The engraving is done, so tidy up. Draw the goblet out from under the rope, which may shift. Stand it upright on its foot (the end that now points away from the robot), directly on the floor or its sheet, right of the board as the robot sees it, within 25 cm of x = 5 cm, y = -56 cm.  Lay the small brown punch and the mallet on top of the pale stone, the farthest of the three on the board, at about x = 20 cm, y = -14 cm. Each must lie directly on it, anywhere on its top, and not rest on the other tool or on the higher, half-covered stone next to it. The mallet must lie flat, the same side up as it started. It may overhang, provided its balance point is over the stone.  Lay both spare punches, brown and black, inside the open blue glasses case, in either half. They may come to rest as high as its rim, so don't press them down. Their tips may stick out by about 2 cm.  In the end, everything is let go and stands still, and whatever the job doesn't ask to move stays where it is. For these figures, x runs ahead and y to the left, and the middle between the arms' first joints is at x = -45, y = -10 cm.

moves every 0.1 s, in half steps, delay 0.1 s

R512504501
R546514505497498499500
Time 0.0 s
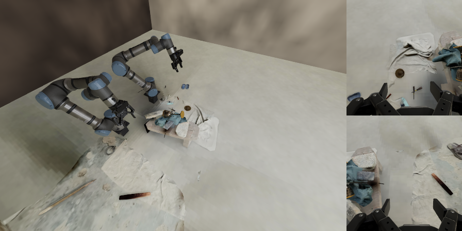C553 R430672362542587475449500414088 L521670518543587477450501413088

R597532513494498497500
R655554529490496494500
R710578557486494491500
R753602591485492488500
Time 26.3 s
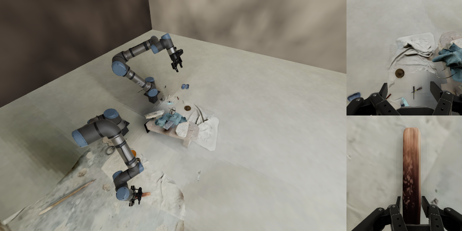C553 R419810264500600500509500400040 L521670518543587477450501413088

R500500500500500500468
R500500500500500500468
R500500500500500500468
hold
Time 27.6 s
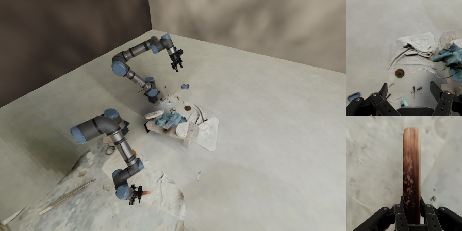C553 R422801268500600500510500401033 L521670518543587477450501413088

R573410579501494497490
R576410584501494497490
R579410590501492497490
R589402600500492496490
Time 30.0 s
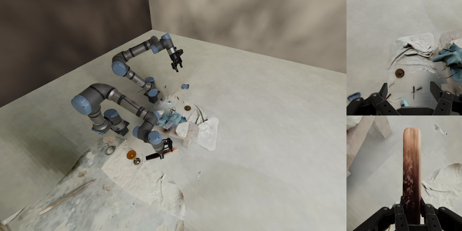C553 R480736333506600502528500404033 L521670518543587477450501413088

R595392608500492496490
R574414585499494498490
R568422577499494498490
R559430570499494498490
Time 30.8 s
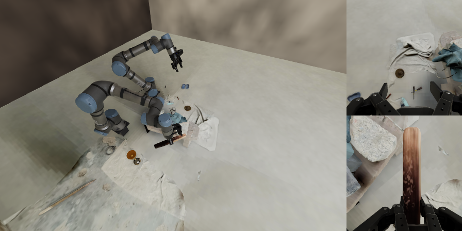C553 R497719351508600502533499405033 L521670518543587477450501413088

R505492506
R502494504
R502496504
R501496502
R501496502
R501496502
R501496502
R501496502
R501496502
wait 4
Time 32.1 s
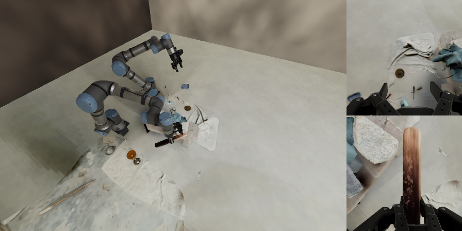C553 R497718352508600502533499406033 L521670518543587477450501413088

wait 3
R541516535
R627550621
R701588715
R681584699
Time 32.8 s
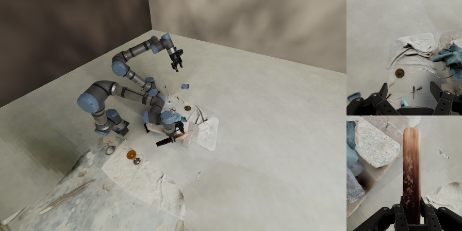C553 R503719357508600502533499406033 L521670518543587477450501413088

R636566657
R611560643
R571542596
R549530567
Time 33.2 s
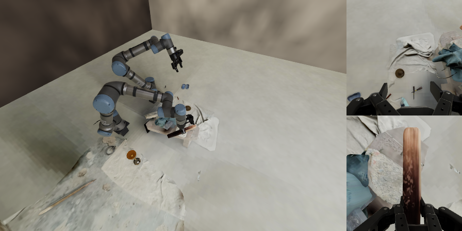C553 R522727378508600502533499406033 L521670518543587477450501413088

R528520540
R515512519
R507508510
R505506504
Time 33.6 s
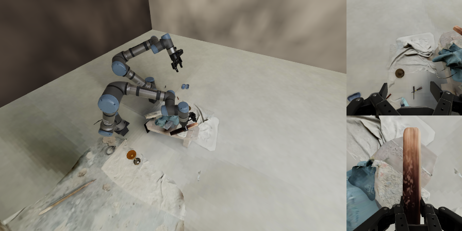C553 R526730385508600502533499406033 L521670518543587477450501413088

R502506504
R501506502
R501504502
hold
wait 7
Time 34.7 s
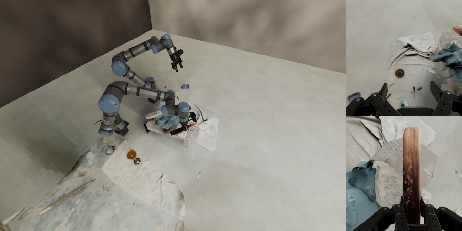C553 R527731385508600502533499406033 L521670518543587477450501413088

hold
R500504500
R500508500
R500510500
R499512498
R499512498
R499510498
R499510498
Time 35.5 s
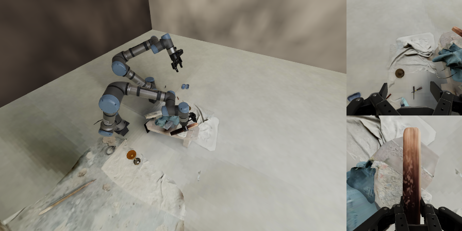C553 R527732385508600502533499406033 L521670518543587477450501413088

R500508500
R500508500
R500508500
R499508498
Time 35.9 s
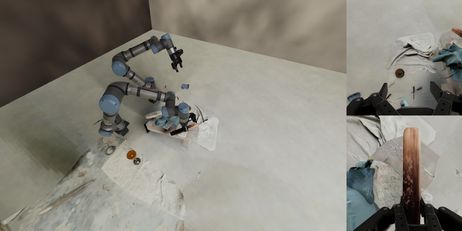C553 R527733385508600502533499406033 L521670518543587477450501413088

R499510498
R499510498
R499510498
R499510498
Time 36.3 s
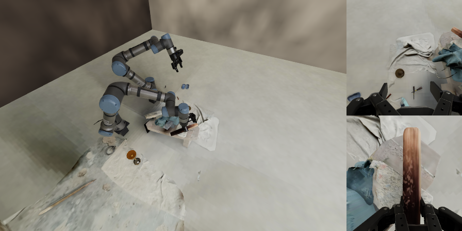C553 R527734385508600502533499406033 L521670518543587477450501413088

R499508498
R500506500
R500504500
hold
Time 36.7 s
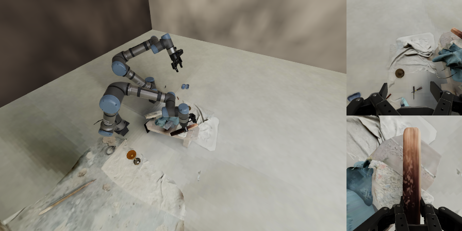C553 R527735385508600502533499406033 L521670518543587477450501413088

hold
hold
R497502499500500500521
R497502499500500500521
R499500498500500500521
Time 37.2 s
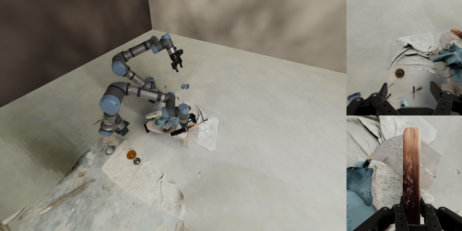C553 R527735385508600502533499406033 L521670518543587477450501413088

R500500500502500499521
R500498500502500499516
hold
hold
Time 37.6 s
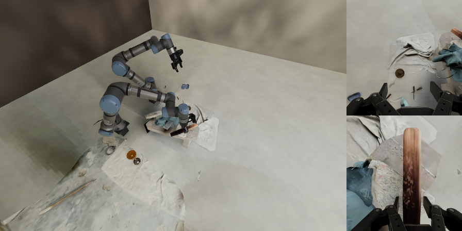C553 R527735385508600502533499406054 L521670518543587477450501413088

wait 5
R499462498
R496428497
R474394480
R450372461
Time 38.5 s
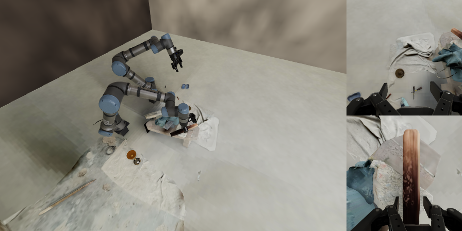C553 R526732385508600503533500406054 L521670518543587477450501413088

R419370441
R397372423
R413406437
R405412430
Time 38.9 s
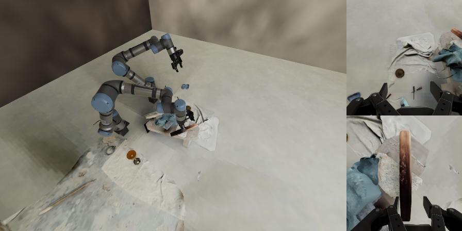C553 R518717379508600503533500406054 L521670518543587477450501413088

R398414427
R387406417
R376400409
R402422429
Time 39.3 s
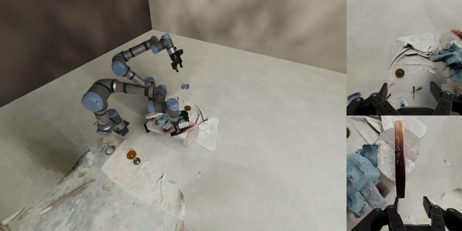C553 R506706370509600503533500406054 L521670518543587477450501413088

R398420427
R396418426
R395416424
R395414424
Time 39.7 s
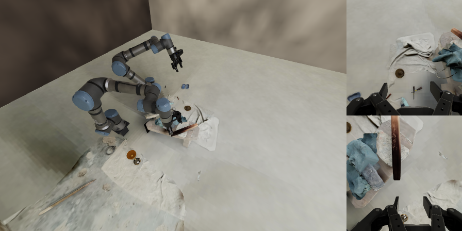C553 R494696360508600503533500406054 L521670518543587477450501413088

R421436444
R447456463
R471476479
R486486491
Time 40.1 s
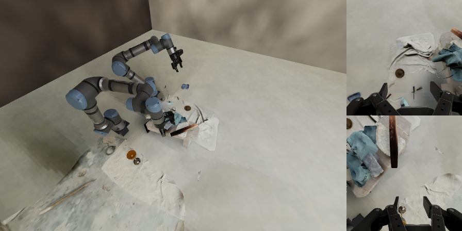C553 R483688353508600503533500406054 L521670518543587477450501413088

R495494496
R499496498
hold
hold
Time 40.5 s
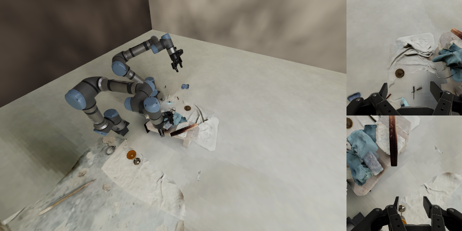C553 R482686352508600503533500406054 L521670518543587477450501413088

L504506500
L519526501503506501500
L540556499506514503500
L564596498510522506500
L584640492516532510500
L596684481520540512500
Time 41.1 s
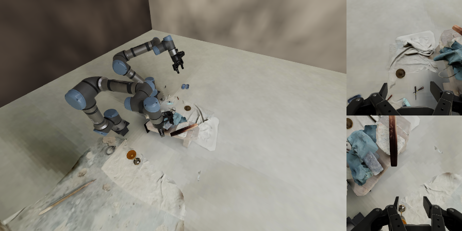C553 R482686352509600503533500406054 L525676518541588477446503416088

L599728469523550513500
L575688470519540510500
L562718459520546512500
L545748447523552513500
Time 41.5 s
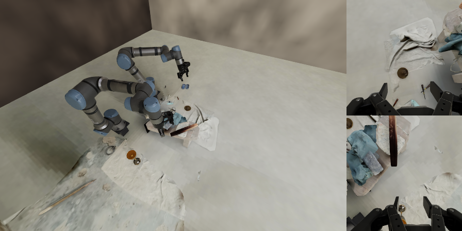C553 R482686352508600503533500406054 L537701515532592478430507428088

L529702456519542510500
L510738445522550511500
L484762436523556513500
L478714446519546510500
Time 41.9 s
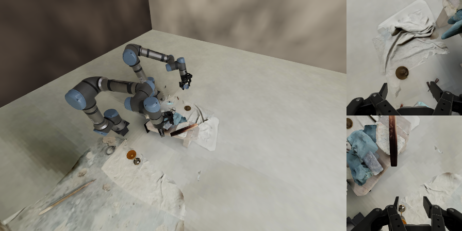C553 R482686352508600503533500406054 L541725510524595480419508442088

L451738440520552512500
L421752440523558513500
L430700453519546510500
L403712453522552511500
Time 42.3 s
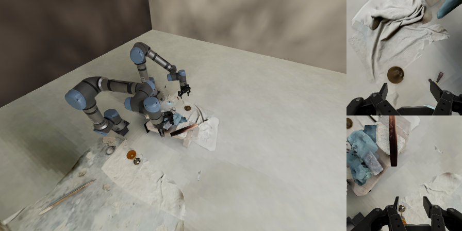C553 R482686352508600503533500406054 L536754503515598484408508462088

L379710459522554511500
L355714465523560513500
L379666475517548511500
L372652484517546511500
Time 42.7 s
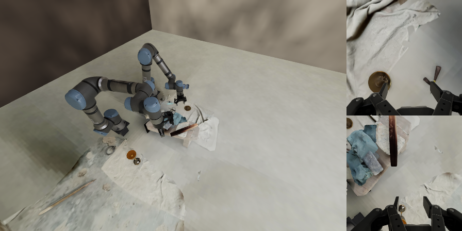C553 R482686352508600503533500406054 L523780497508599490401506484088

L372632493516544510500
L375618498516542510500
L386598501514538509500
L410572504510528506500
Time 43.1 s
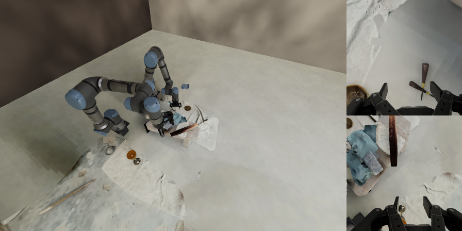C553 R482686352508600503533500406054 L508797496502600496400502503088

L439546505506520503500
L463526503504512503500
L480514501503506501500
L491508500
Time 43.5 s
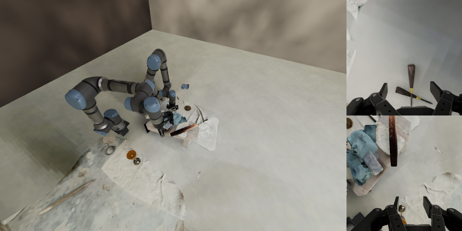C553 R482686352508600503533500406054 L500803496500600500401500513088

L496504500
hold
hold
hold
L498502501500500500460
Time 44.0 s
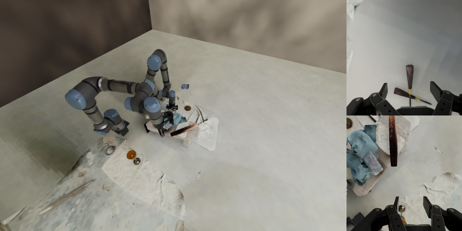C553 R482686352508600503533500406054 L499804496500600500401500514088

L497504499500500500460
L497506499500500500460
L497508499
L499508498500500500462
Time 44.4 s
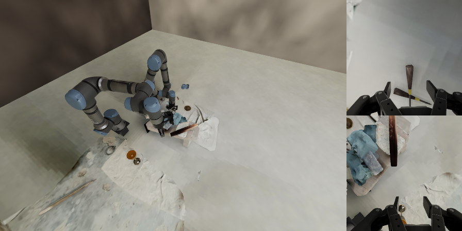C553 R482686352508600503533500406054 L499804496500600500401500514069

L499508498500502500476
L498508496500502500489
L498508496500502500489
L498508496
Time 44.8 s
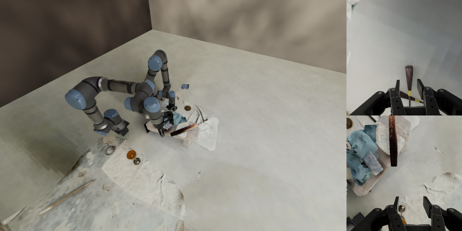C553 R482686352508600503533500406054 L499805496500600500401500514039

L499508498
L499508498
L499508498
L499508498
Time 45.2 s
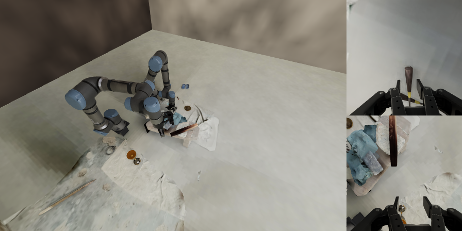C553 R482686352508600503533500406054 L498806496500600500401500514038

L499508498
L499508498
L500508496
L500508496
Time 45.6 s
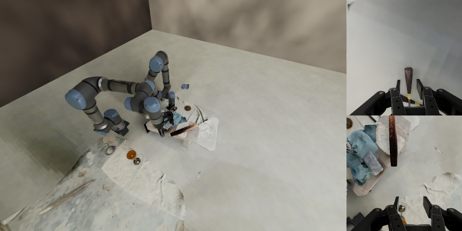C553 R482686352508600503533500406054 L498807496500600500401500515038

L500506496
L501506497
L499506498
L499508498
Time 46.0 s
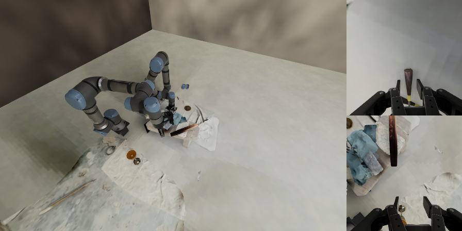C553 R482686352508600503533500406054 L498808495500600500401500515038

L499508498
L499508498
L499508498
L501508497
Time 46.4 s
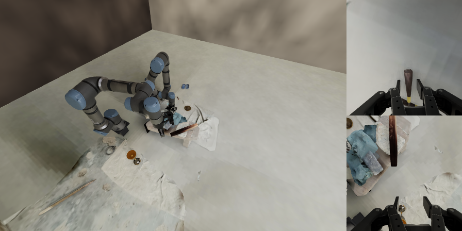C553 R482686352508600503533500406054 L498809495500600500401500515038

L502506499
L502506499
L502504499
L502504499
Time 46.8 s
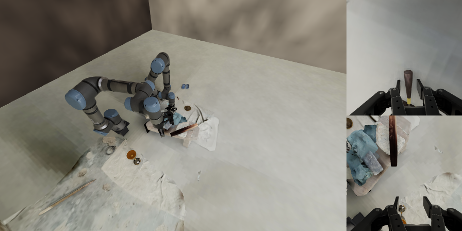C553 R482686352508600503533500406054 L498810495500600500401500515038

L502504499
L502504499
L502504499
hold
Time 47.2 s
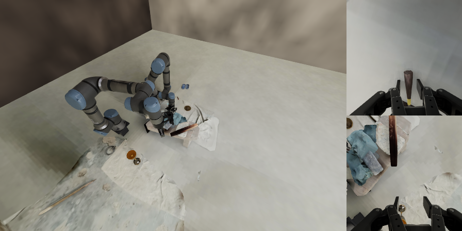C553 R482686352508600503533500406054 L498810495500600500401500515038

L502504499
hold
L502504499
hold
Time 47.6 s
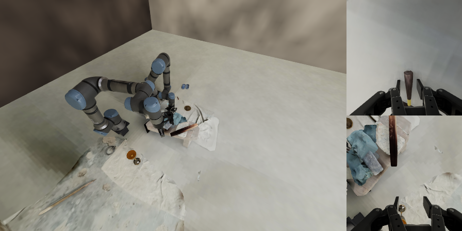C553 R482686352508600503533500406054 L498811495500600500401500515038

L500504500
hold
L500504500
L500500500
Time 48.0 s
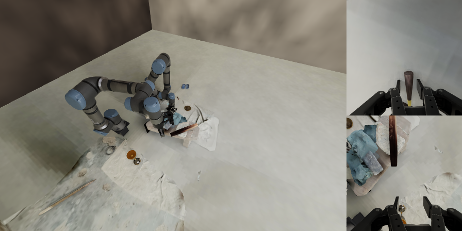C553 R482686352508600503533500406054 L498811495500600500401500515037

hold
L500498500
L500496500
hold
hold
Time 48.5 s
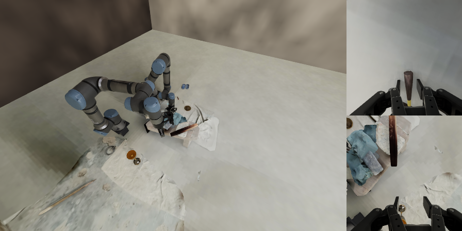C553 R482686352508600503533500406054 L497811495500600500401500515037

hold
hold
hold
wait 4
L500500500500500500463
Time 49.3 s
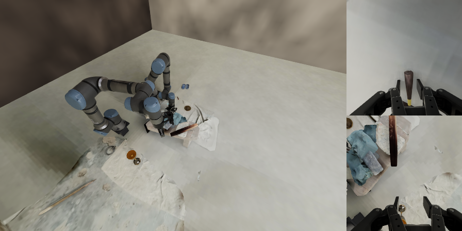C553 R482686352508600503533500406054 L498811495500600500401500515037

L500500500500500500463
L498500501500500500463
L498500501
L498500501500500500475
